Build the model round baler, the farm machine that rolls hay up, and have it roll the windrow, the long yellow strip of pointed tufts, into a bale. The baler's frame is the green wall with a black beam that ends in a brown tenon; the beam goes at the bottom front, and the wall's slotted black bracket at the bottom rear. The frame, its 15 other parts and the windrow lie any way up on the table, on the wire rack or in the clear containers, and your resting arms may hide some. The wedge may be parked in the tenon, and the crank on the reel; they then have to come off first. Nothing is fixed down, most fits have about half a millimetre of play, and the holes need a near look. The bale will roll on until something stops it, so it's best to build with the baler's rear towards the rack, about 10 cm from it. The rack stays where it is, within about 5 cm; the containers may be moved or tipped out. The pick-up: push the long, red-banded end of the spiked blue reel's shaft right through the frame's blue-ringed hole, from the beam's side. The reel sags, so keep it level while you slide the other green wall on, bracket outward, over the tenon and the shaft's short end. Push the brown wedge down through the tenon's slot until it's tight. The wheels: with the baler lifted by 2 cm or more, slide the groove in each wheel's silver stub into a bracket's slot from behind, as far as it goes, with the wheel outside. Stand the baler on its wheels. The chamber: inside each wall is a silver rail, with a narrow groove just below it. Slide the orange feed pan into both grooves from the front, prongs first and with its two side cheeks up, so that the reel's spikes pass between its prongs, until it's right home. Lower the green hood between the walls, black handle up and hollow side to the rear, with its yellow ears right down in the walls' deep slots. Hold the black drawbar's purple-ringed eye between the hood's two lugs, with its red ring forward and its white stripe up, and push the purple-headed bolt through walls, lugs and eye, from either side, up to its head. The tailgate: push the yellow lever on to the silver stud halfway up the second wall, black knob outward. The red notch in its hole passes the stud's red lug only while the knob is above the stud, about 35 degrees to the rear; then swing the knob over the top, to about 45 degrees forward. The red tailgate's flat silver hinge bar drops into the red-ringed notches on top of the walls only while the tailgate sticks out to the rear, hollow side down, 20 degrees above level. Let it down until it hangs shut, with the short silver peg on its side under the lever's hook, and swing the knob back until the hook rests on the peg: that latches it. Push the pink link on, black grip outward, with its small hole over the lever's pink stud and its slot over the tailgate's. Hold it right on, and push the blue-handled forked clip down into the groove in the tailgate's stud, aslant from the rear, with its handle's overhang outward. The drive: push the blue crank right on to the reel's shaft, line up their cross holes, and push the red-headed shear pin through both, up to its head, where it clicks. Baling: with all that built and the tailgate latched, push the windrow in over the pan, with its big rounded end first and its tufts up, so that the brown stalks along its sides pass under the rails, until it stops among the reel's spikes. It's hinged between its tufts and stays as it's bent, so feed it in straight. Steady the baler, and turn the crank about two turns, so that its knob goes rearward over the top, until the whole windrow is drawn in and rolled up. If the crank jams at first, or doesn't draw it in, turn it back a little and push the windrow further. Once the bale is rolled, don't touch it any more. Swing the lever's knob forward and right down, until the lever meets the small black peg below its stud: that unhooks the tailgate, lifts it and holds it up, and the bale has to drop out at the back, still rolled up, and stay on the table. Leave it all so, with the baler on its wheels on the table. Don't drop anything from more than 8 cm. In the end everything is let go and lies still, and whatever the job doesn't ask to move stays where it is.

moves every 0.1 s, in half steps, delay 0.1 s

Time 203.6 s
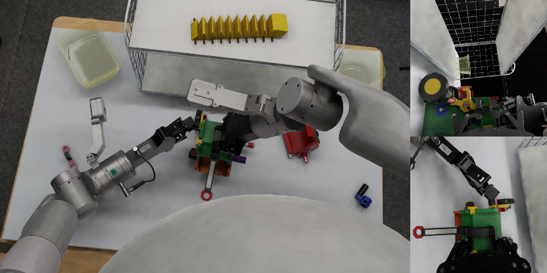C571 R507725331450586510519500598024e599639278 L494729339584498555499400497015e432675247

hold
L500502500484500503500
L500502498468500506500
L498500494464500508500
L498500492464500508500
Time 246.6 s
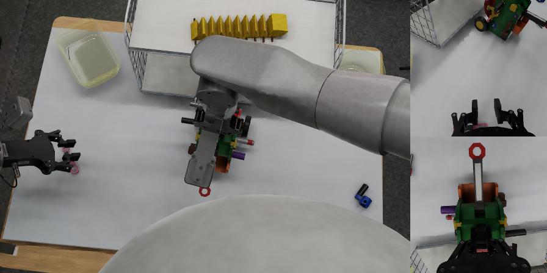C571 R507726333500600500402500522013e567623296 L434735326576560525542483411025e390640254

L449512491505500510500
L459510492504500508500
L469508492502500508500
L478512497505500510500
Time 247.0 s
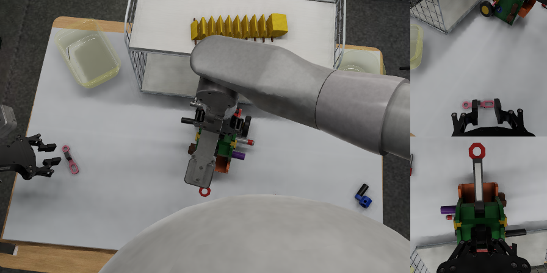C571 R507726333500600500402500522013e567623296 L425736325572564527544489411025e389638253

L484516501507500510500
L492516498504500508500
L494512498502500508500
L494510498502500508500
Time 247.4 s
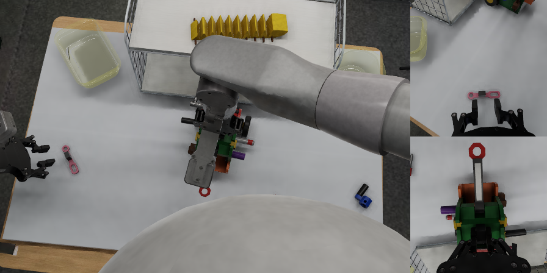C571 R507726333500600500402500522013e567623296 L421739325567568530545495411025e388638252

L492510498504500506500
L494512498504500506500
L494512498502500506500
L498506498
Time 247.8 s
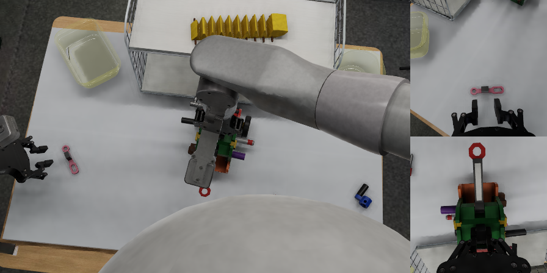C571 R507726333500600500402500522013e567623296 L420741325564570532545500411025e388637252

hold
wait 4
L508508504
L514516507
L527526512
